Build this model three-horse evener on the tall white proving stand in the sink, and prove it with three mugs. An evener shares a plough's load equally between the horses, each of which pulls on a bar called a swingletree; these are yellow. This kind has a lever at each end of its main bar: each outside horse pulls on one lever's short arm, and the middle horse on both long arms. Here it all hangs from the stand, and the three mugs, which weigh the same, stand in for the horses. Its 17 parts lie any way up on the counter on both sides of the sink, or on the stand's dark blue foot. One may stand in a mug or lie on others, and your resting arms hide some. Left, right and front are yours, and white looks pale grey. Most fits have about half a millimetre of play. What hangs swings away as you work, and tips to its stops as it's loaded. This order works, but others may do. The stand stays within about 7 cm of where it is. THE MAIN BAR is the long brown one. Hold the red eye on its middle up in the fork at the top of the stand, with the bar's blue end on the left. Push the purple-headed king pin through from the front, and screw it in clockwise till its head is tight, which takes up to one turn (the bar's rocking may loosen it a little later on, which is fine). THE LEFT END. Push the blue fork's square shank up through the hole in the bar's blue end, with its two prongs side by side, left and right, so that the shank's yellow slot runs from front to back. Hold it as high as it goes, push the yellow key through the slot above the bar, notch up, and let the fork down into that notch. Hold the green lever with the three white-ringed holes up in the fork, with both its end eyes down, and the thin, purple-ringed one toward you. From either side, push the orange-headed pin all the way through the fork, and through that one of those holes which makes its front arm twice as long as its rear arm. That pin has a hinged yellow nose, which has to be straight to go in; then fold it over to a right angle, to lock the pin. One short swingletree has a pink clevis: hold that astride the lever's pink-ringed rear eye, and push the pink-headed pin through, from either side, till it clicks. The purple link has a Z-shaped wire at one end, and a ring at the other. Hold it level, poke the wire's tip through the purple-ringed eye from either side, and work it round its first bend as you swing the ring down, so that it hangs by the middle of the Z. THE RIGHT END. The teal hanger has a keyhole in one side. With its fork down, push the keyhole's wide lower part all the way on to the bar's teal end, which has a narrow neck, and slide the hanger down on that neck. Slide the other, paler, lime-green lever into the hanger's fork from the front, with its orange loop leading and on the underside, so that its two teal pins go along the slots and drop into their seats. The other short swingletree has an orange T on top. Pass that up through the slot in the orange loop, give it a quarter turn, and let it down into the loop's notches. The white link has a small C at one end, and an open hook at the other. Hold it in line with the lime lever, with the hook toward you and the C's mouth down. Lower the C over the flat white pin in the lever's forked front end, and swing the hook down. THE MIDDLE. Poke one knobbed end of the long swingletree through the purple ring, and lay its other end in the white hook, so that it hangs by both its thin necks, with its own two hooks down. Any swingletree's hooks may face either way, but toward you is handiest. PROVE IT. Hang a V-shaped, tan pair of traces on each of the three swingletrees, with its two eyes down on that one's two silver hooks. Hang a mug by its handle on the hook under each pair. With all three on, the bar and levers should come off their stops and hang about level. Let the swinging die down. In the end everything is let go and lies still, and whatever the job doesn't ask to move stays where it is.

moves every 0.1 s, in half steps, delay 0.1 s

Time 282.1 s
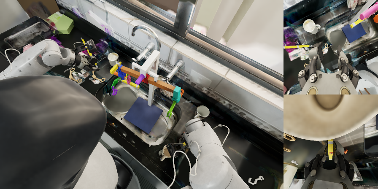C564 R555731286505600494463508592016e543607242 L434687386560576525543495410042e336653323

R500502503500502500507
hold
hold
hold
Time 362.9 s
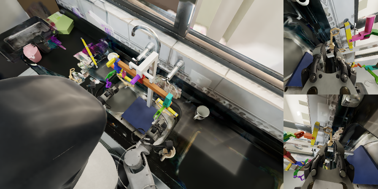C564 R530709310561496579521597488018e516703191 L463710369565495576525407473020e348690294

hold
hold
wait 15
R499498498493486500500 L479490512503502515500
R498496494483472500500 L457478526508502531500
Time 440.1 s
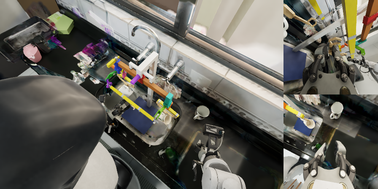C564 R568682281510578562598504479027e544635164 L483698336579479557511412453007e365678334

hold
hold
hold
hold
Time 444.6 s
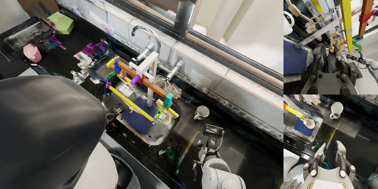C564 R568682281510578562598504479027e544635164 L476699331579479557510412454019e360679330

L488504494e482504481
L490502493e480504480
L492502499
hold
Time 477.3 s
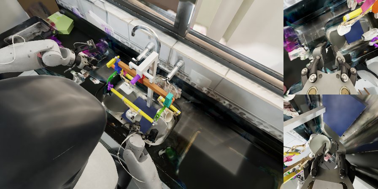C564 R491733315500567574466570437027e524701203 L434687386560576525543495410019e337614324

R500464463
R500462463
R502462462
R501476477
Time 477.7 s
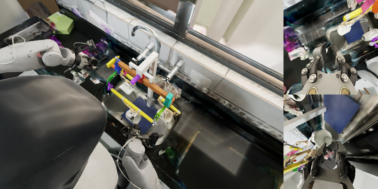C564 R491726307500567574466570437027e525700199 L434687386560576525543495410019e337614324

R501492492
hold
hold
hold
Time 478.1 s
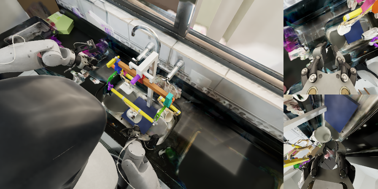C564 R491724305500567574466570437027e526699197 L434687386560576525543495410019e337614324

hold
hold
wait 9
R523492491500486493500 L512492496490508490500
R548482480502470486500 L524482492478514479500
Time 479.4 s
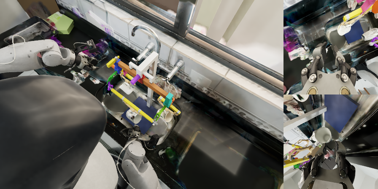C564 R491723305499567574468570436027e528697196 L435687385562575523542493409019e337615324

R572476477503468480500 L526478498475512476495
R576478475502470479500 L527476500475514476495
R574476476502470479500 L528476497475514476494
R574476476502468479500e561396461 L527476500475514476500
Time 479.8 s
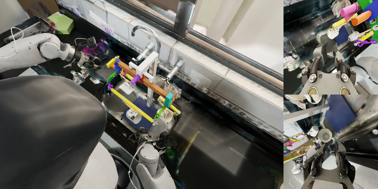C564 R502719301487567573492573432027e540683188 L440683383575566502528470409015e338622328

R574476476502470476500e549398465 L526478496475514476500
R577478476501472474500 L530476498475514476500
R569480480500472476500 L529474496475514476500
R569480482501472474500 L532472497476514473500
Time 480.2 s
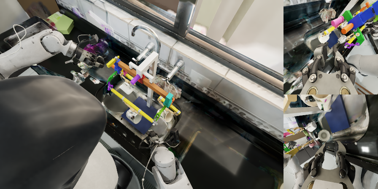C564 R514714297479568570519573435027e549666181 L446679381583552481511450414012e341636334

R565478485501474474500 L529474496474514474494
R564478486500476473500 L529474496474514474494
R559476489500474473500 L529474496475514476492
R557476491500474473500 L529476496475516476500
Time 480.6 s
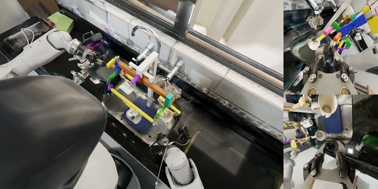C564 R526709294478572566545567442027e550656177 L452673378588531464492434425002e348649339

R559476492502476472500 L519486499487510485500
R556478492502476472500 L510496503496502495500
R556476489500476470500
R556474489500478470500
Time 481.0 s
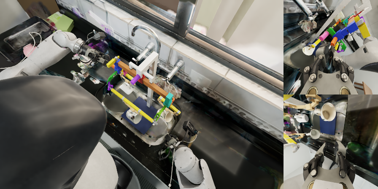C564 R536704292480576562569556453027e550651176 L456671378588520456482429431000e354655341

R562468487500480470500
R565464485502480469500
R566460482504484468500
R564460479502488469500
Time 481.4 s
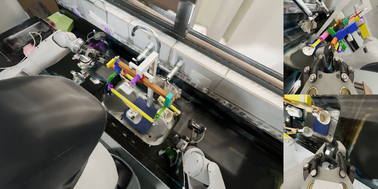C564 R547697290488579559586539466027e550647173 L456671378588520456482429431000e355655341

R545470484501492477500 Le496488501
R545470484502494479500 Le496488501
R550468481502492476500
R551466482502494476500
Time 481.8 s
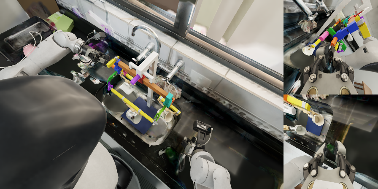C564 R556691286498580560593523473027e548643169 L456671378588520456482429431000e354654342

R532480489501498487500
R523484491500498490500
R525482490502496489500
R526482491503498488500
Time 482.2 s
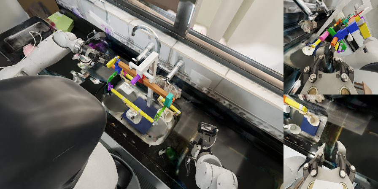C564 R562686284504580560596514476027e546641167 L456671378588520456482429432000e354654342

R523486494502498489500
R515488494500496493500
R514490495501498494500
R515490497501500494500
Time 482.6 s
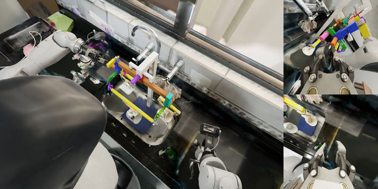C564 R565684282508579561597508478027e545639165 L456671378588520456482429431000e354654342

R512492496501498494500
R512490496501498494500
R515490497501500494500
R509494499 Le496490501
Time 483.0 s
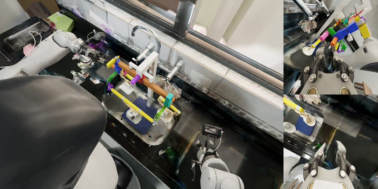C564 R567682281510578562598505478027e544638164 L456671378588520456482429431000e354654342

R504498499 Le496490501
hold
hold
hold
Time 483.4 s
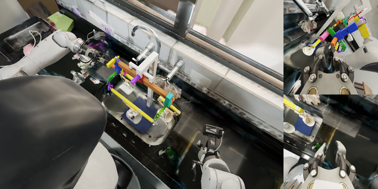C564 R568682281511578562598504478027e544638164 L456671378588520456482430431000e354653342

hold
hold
hold
hold
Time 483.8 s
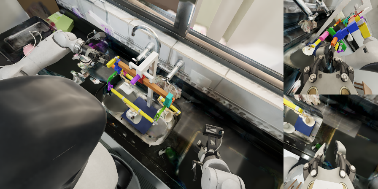C564 R568682281511578562598504478027e544638164 L456671378588520456482429432000e354653342

L503500498
L505500494
L509502491
L509502491
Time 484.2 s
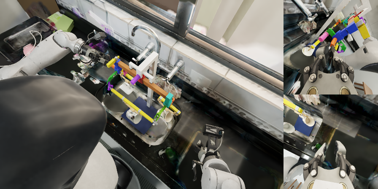C564 R568682281511578562598504478027e544638164 L457671377588520457482430431000e354652342

L507502493
L504504495
L502504496
L504502495
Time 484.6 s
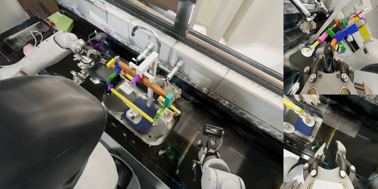C564 R568682281511578562598504478027e544638164 L458671376588520456482430431000e354653342

L505502496
L505502496
L504502495
L504502495
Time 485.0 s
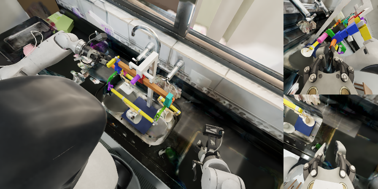C564 R568682281511578562598504478027e544638164 L458671376588520457482430431000e354652342

L504502495
L506502495
L504502495
L502500496
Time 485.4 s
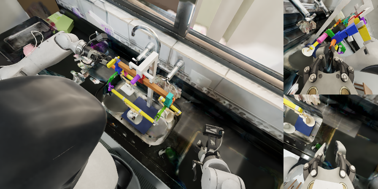C564 R568682281511578562598504478027e544638164 L459671375588520457482430431000e354652342

L502500496
hold
hold
hold
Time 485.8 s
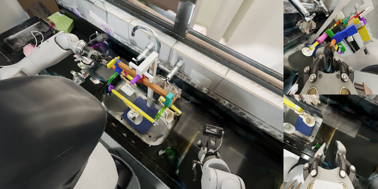C564 R568682281511578562598504478027e545639165 L459671375588520457482429431000e354653342

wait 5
R487460527503494500492
R476422552506490501492
R468398572511488502485
R467398573510488503489
R461400575510484503484
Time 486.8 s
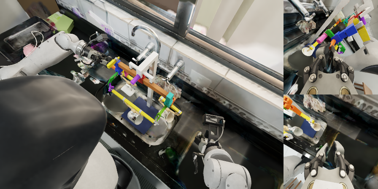C564 R564668290506577564599505484014e550644173 L459671375588520456482429431000e354653342

R456400576512480503489
R447408573515476504500
R440412573515474504500
R428422572512470503500
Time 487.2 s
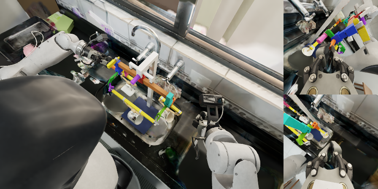C564 R556650304495572569600508498000e557648191 L459671375588520456482429431000e354653342

R423428571512466503500
R426452558508470501500e508480566
R431470548506474498500e505476548
R435478540505476496500
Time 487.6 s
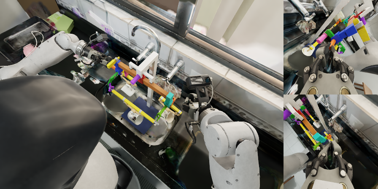C564 R542638316480567572598509520000e559646206 L459671375588520456482429431000e354653342

R459486525503486498500
R459494522502488496500
R456496524502484496500e499480523
R450496524502484496500e501476522
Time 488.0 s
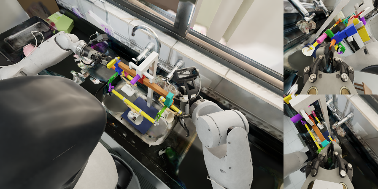C564 R533636322473566571595505531000e559644212 L459671375588520456482429431000e354653342

R466498517499490496500
R469498515500490497500
R481498508500494497500
R491506504e501486494
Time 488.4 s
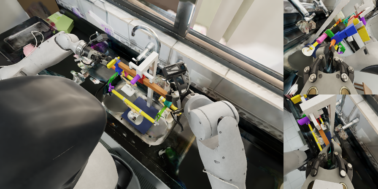C564 R526635325470566569592503538000e559641216 L459671375588520456482429431000e354653342

R494514502e501488487
R499516498
R499510498
R499508498
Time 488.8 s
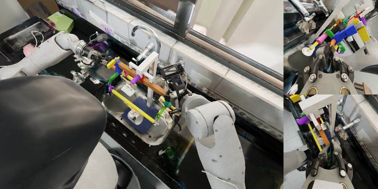C564 R525637326470566569592502538000e559640215 L459671375588520456482429431000e354653342

R499508498
R499508498
R500508500e500488490
R500508500e502488489
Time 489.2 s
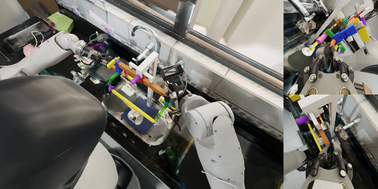C564 R525638326470566569592502539000e559640214 L459671375588520456482429431000e354653342

R500508497
R499508498
R499510498
R499512498
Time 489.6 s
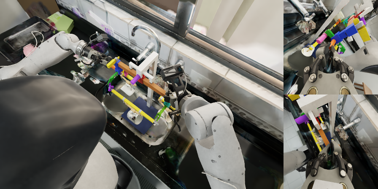C564 R525639326470566569592502538000e560638213 L459671375588520456482429431000e354653342

R499510498
R499510498
R499510498
R499510498
R499510498
R499510498
R499508498
R499508498
R499508498
R499508498
R499508498
R499508498
R499508498
R499508498
R499508498
R499508498 L498502501
R499508498
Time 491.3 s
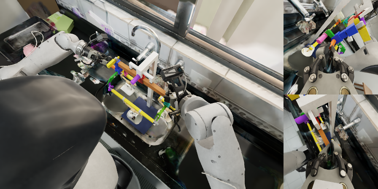C564 R525639326470565569592502538000e560639213 L459671375588520457482429431000e354653342

R499506498 L497502502
R499504498 L497500502
L497500502
L497500502
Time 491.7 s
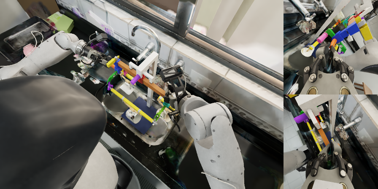C564 R525640326470566569592502539000e560639213 L459671375588520456482429431000e354653342

L495502504
L495502504
R500494500 L495500506
R500492500e501486494 L495502506
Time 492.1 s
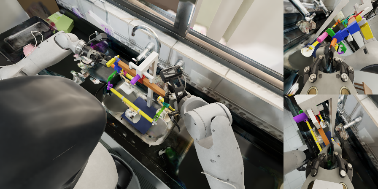C564 R525641326470567568592503539000e560639213 L458671375588520456482429431000e354653342

R498486501e499484496 L495500506
R504482502 L495500506
R503482500 L493500507
R498482501 L493500510
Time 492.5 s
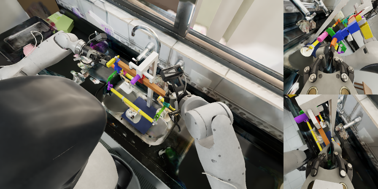C564 R525639326470567568592503538000e560637213 L458671376587520456482429432000e354653342

R498470501 L481500518
R502460499 L474498526
R512462482 L472498530
R520470466 L471498528
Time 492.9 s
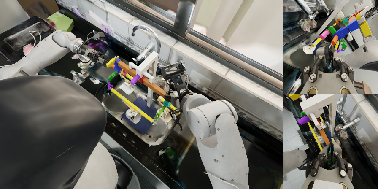C564 R526635325469567568592503539000e559635212 L454672379587520456482429432000e354653342

R527476458 L473498527
R525480462 L478498524
R520484470e497488462 L482496520
R513488483e498486474 L488496514
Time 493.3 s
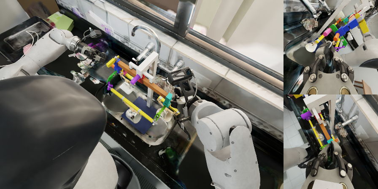C564 R530632317469567568592503539000e560635206 L449672383587520456482429432000e355653342

R512490486 L489496513
R509490486 L489498513
R509490486 L491498511
R506488488 L493498510
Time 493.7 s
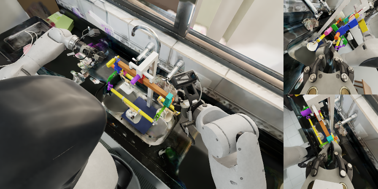C564 R532632314470567568592503538000e559634202 L447672384587520456482429432000e355653343

R506488488 L493498510
R506488488 L493496510e497486502
R506490491 L491496509e497486502
R506490491e497486482 L488500511
